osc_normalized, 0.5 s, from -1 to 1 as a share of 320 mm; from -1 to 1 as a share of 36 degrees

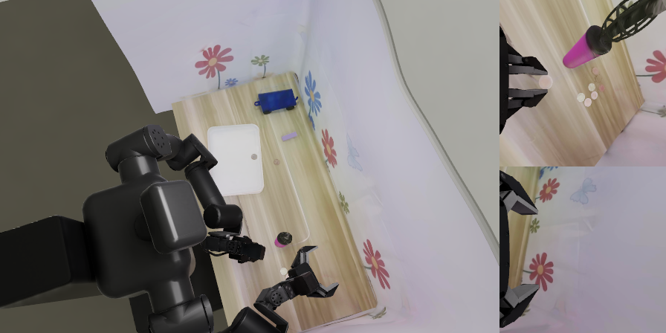R 419 -220 341, 93 16 -32, 15 -99 -3, 107. L 237 -111 61, 50 -27 -82, -51 -86 -3, 25. Camera 190 -172 1430, 9 27 -96, 95 -32 0

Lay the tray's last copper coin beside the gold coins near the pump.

[0.000, 0.000, 0.000, 0.000, 0.000, 0.000, -1.00, 0.173, -0.151, -0.088, -0.100, -0.106, 0.140, 0.63]
